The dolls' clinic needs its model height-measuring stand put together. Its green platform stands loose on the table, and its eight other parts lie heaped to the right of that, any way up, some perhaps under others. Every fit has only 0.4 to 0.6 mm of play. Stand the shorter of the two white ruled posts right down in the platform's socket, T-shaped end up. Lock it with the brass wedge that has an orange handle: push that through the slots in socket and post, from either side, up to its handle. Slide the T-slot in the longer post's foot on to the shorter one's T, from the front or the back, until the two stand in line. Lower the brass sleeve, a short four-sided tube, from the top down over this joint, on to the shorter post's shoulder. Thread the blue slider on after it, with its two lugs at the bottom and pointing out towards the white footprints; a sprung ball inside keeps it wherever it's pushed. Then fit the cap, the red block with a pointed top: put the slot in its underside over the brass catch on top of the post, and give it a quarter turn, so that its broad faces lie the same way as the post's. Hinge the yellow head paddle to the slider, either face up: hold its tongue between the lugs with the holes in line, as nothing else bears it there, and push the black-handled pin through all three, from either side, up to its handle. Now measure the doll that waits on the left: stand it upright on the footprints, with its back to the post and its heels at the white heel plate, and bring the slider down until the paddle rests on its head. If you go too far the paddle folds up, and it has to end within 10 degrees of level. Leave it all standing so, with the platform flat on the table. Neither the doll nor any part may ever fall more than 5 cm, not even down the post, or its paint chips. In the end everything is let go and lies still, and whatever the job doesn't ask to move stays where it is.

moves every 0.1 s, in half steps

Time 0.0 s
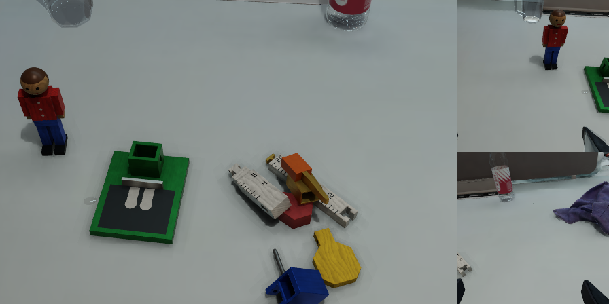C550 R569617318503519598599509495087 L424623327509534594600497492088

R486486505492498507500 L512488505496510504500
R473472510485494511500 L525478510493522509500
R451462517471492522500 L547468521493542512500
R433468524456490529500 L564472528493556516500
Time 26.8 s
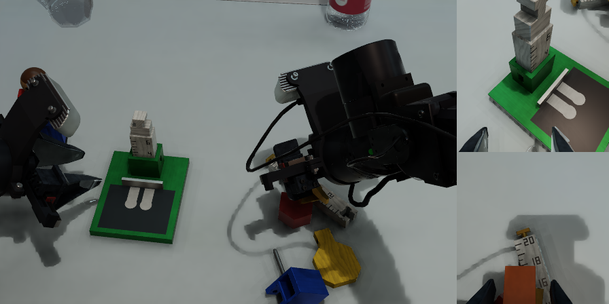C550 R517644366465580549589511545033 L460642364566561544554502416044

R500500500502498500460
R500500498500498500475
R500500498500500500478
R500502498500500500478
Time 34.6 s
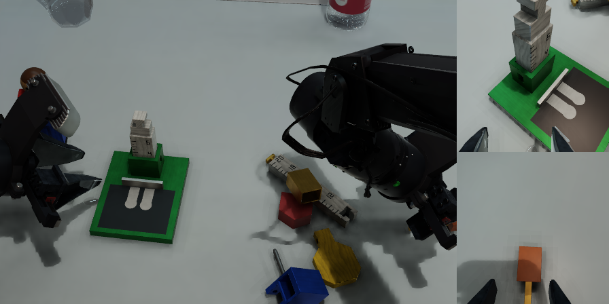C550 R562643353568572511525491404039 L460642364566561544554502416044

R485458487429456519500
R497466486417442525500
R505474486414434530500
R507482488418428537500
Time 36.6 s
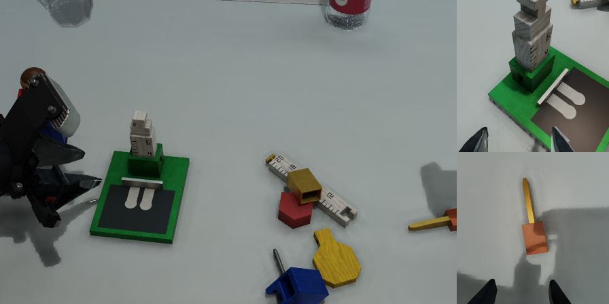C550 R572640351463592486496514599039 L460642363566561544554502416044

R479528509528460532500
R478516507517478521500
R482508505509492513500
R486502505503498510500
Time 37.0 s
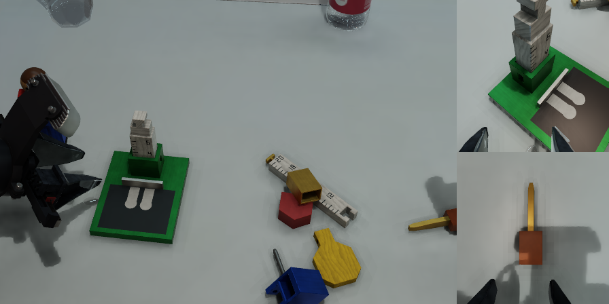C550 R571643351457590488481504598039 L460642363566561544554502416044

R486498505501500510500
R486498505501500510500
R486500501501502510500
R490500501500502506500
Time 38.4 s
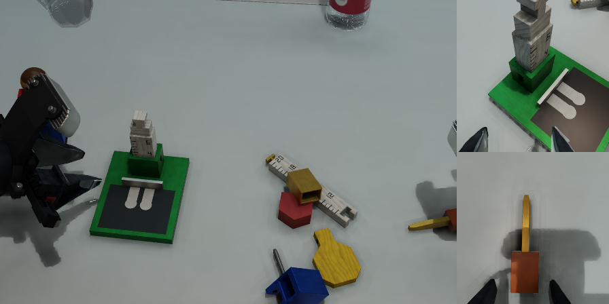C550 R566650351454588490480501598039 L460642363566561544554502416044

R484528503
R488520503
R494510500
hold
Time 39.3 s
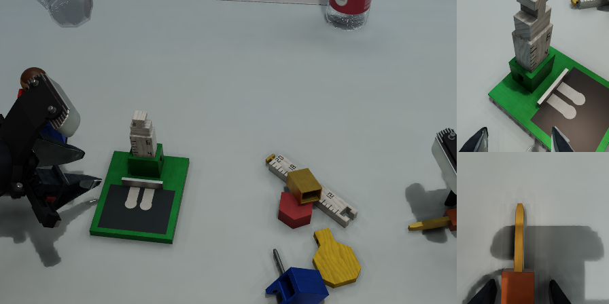C550 R564653351454588491480500598039 L460642363566561544554502416044

R500498500502500500461
R500498500502500500461
R502498500500500500476
R502498500500500500478
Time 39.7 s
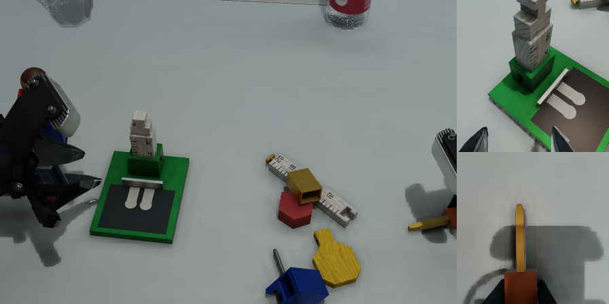C550 R564653351454588491480499598022 L460642363566561544554502416044

R500500500500500500478
R500500500500500500478
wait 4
R500482500 L494482500500506496500
R500464500 L486464501501510492500
R500444500 L474468502509520481500
R498436498 L466482500516528473500
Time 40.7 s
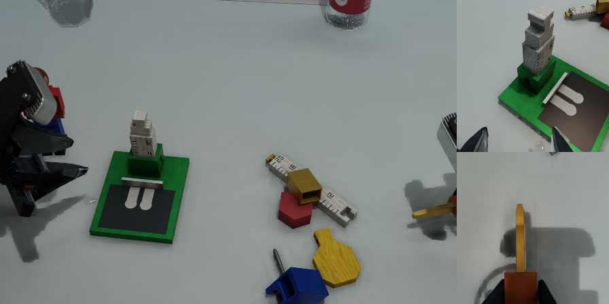C550 R564646352454588492480499598022 L456638364574554541548500412044

R486428499504502498490 L476512498515524477500
R474420502508504497490 L492524501513518483500
R449408509512508497490 L502514502509512491500
R429404515512512497490 L502500502506506496500
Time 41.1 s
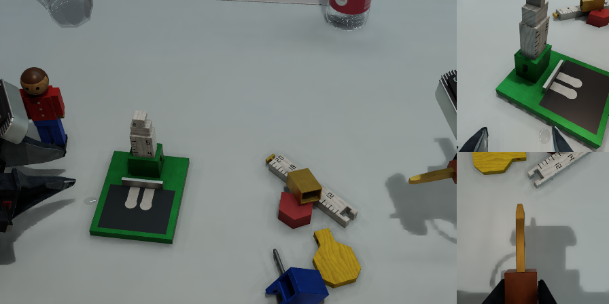C550 R558630353455590499484493598022 L453642364582545536540500408044

R405424522506516500490 L502492502504502498500
R392448527502522502490 L502494500
R382486528498524506490 L502496500
R378506534498524506490 L502496500
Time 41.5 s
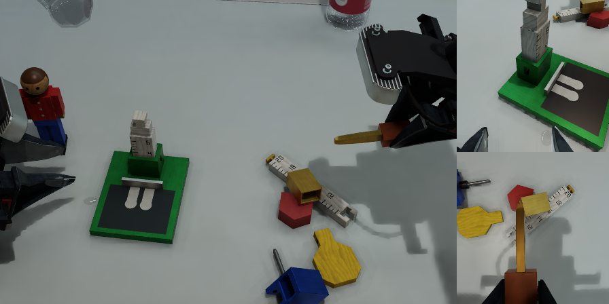C550 R536622357455589505494492599022 L453641364582544536540501408044

R382528536497522508490
R384548536495522508490
R390564535495520508490
R394570535494518506490
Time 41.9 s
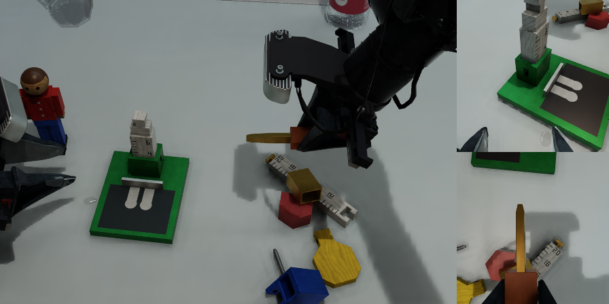C550 R514631362452587506505496600022 L454641364582544536540501408044

R404574530496514506490
R412572530498512506490
R430560529500510506490
R443550524502506504490
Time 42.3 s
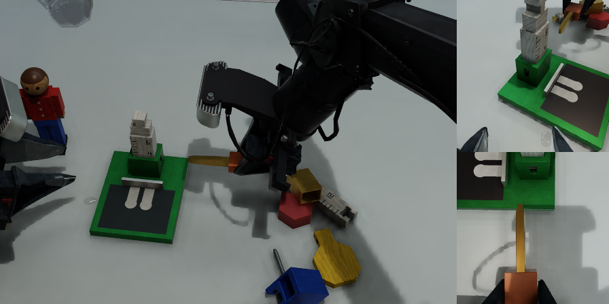C550 R499645365450586505511500599022 L454641364582544536540501408044

R455528521504504502490
R459512519506502502490
R475502514
R489500511
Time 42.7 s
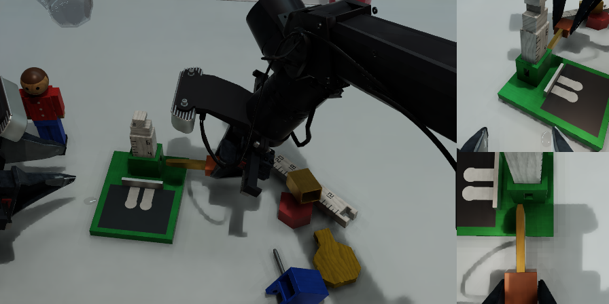C550 R493647366449586506512500599022 L454641364582544536540501408044

R497502510
R499502512
R499502510
R498502506
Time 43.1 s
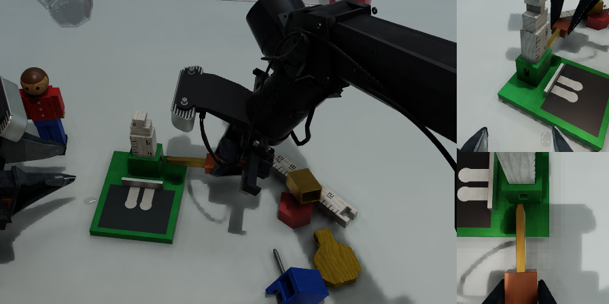C550 R493647367449586507512498599022 L454641364582544536540501408044

R498500504
hold
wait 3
R496500500500502498490
R494502498
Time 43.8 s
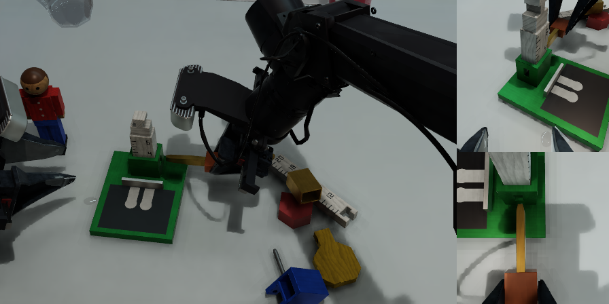C550 R493647368450586508513498599022 L454641364582544536540501408044

R492502497
R492502497
R494500498
R494500500
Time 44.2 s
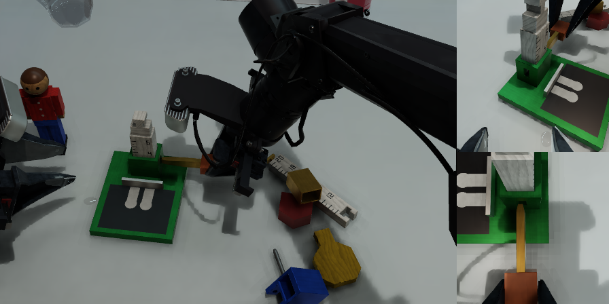C550 R491648367450586508513498599022 L454641364582544536540501408044

R492500503
R490500501
R490500499
R490500499
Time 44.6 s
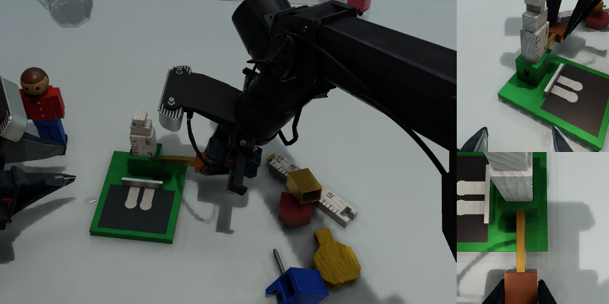C550 R490647368450586509513498599022 L454641364582544536540501408044

R496500498
hold
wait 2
R494500500
R488500501
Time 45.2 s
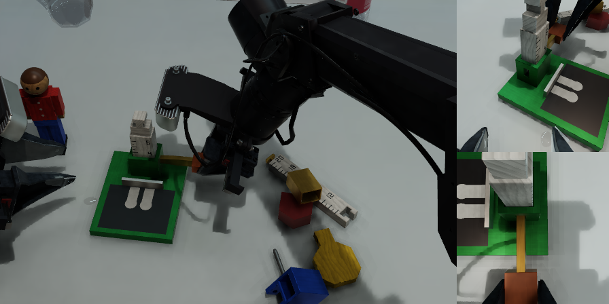C550 R489648368450586508513498599022 L454641364582544536540501408044

R488500501
R488500501
R488500501
R488500501
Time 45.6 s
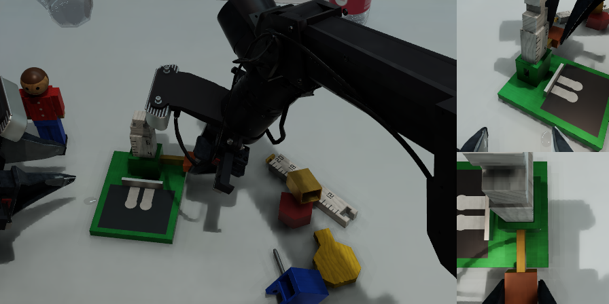C550 R486647368450586508513498599022 L454641364582544536540501408044

R488500501
R486500501
R488500501
R488500501
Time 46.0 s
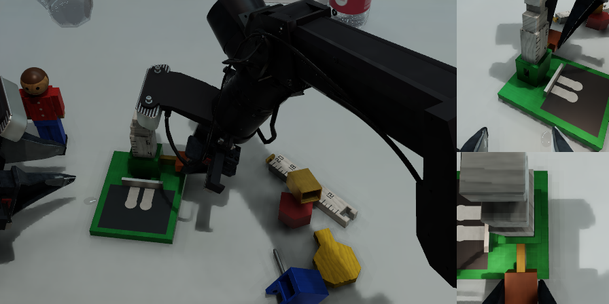C550 R484648368450586508513498599022 L454641364582544536540501408044

R486500501
R488498501
R488500501
R488500501
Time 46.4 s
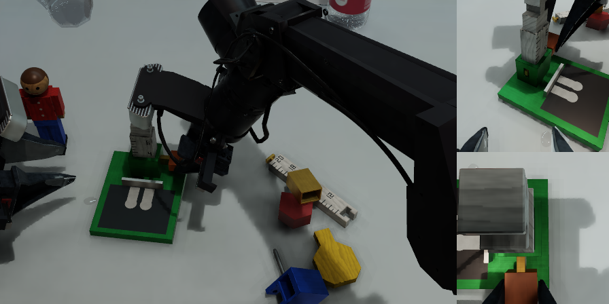C550 R482648368451587508513498599022 L454641364582544536540501408044

R486498503
R486498503
R488498503
R488498503
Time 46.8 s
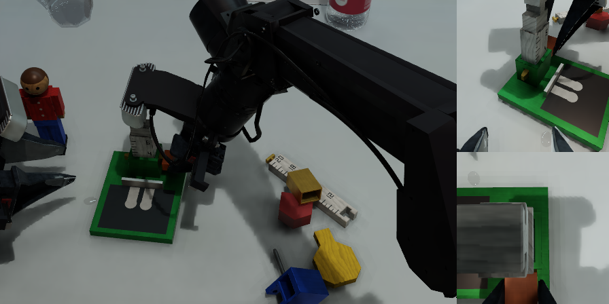C550 R480648369451587508513499599022 L454641364582544536540501408044

R492498501
R494498500
hold
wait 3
R498500500500500500515
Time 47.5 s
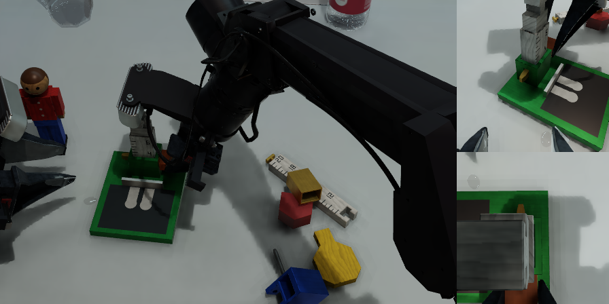C550 R479648369451587508513498599023 L454641364582544536540501408044

R498498502500500500515
R498500500500500500512
R502504498
R502504498
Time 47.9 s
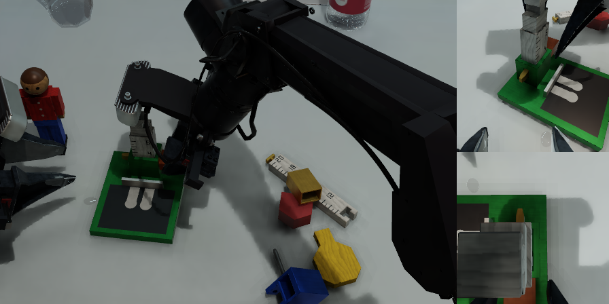C550 R479647369450586509513498599036 L454641364582544536540501408044

hold
hold
hold
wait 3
R510484499500500500509
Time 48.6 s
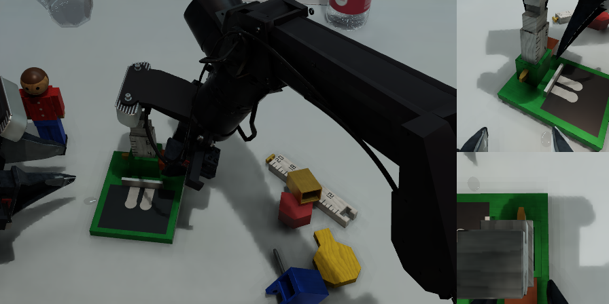C550 R479648369451587508513499599038 L454641364582544536540501408044

R522466497500500500509
R534446494502504500505
R540432491504508502500
R561432482506530504500
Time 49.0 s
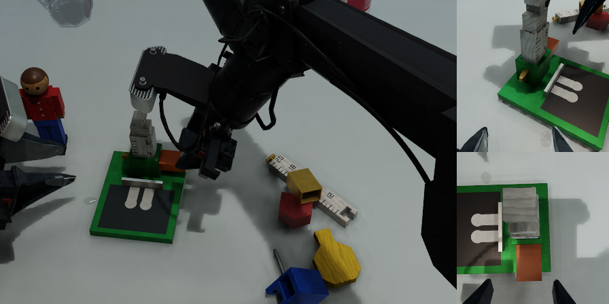C550 R486639366452587510518499598044 L454641364582544536540501408044

R582436471508550503500
R596446470515574511500
R598458472519586519500
R597484476520592527500
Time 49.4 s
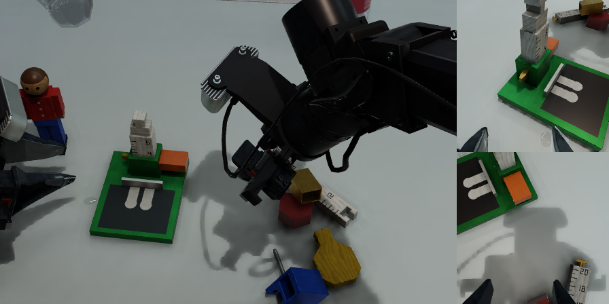C550 R505633357458583536560496580044 L454641364582544536540501408044

R593498482522592533500
R576514495522582537500
R563520506522572537500
R541522517520552529500
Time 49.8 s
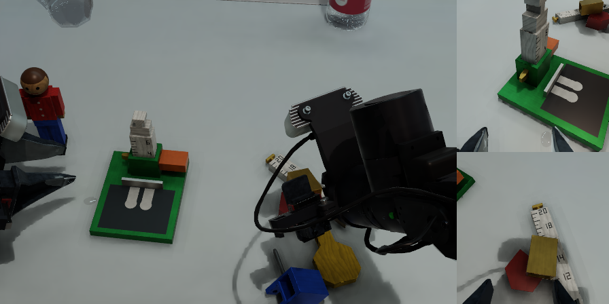C550 R520639354468572562590504543044 L454641364582544536540501408044

R526518522516536523500
R509504521513518513500
R505498512506508506500
R503492508506504502500
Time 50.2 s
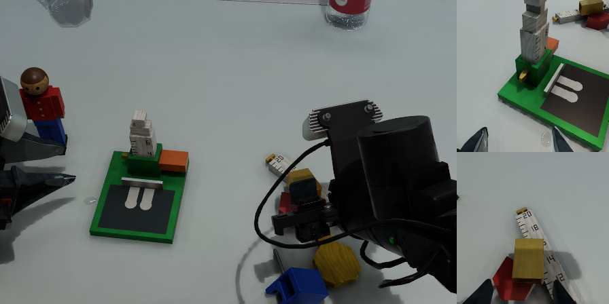C550 R521640355469567568594510534044 L454641364582544536540501408044

R502496506
R502496506
R504496504
R504498502
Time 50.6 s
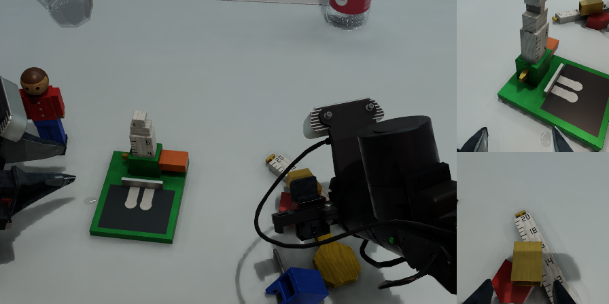C550 R522640356469566569594509533044 L454641364582544536540501408044

hold
hold
hold
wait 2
R495512514
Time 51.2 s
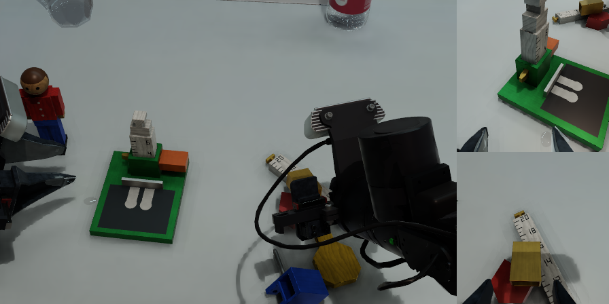C550 R522640356469565569594509533044 L454641364582544536540501408044

R492524529
R488530537
R487526539
R486520531
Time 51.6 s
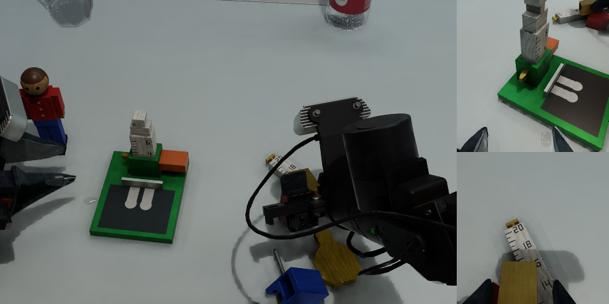C550 R520646362470566569594509532044 L454641364582544536540501408044

R489514521
R493506512
R496502506
hold
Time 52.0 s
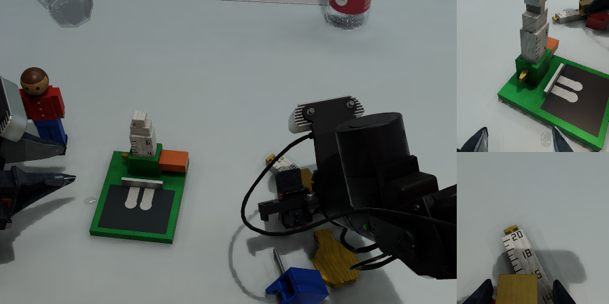C550 R519647364470565570594509532044 L454641364582544536540501408044

hold
hold
R498500502500500498460
R498500500500500498460
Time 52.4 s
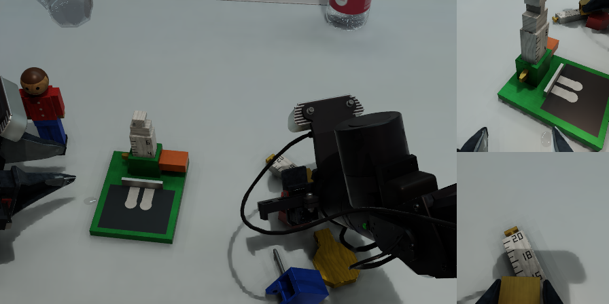C550 R519647365470565570594509532028 L454641364582544536540501408044

R500502500500500500470
R502502500500500500473
R500500498500500500473
R500500498500500500473
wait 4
R500480498
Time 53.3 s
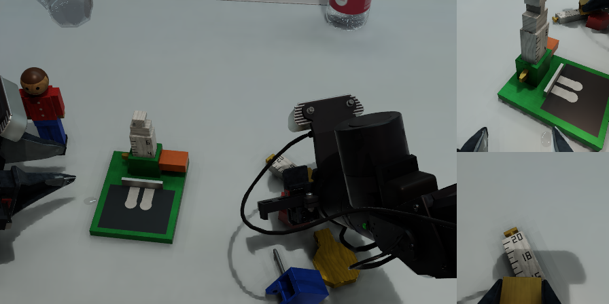C550 R519647364470565570594509532027 L454641364582544536540501408044

R500460498
R502440502496502502490
R505428508494506506490
R518438505477524524490
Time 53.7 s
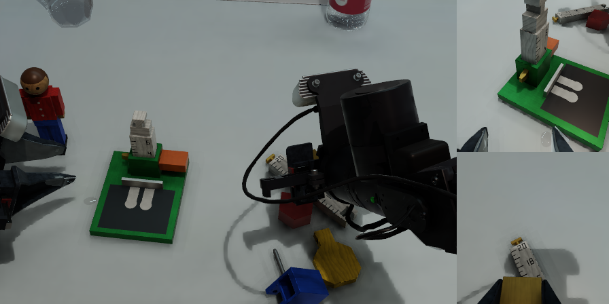C550 R520637365471567568595512529027 L454641364582544536540501408044

R534454504460542539490
R544474501445558552490
R546484499438566558490
R546496497436572560490
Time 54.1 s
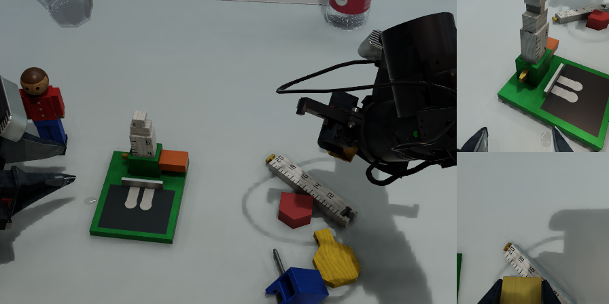C550 R530631367471578555589544484027 L454641364582544536540501408044

R546508497436574558490
R542516495433576554490
R542516495435580552490
R542520495435582550490
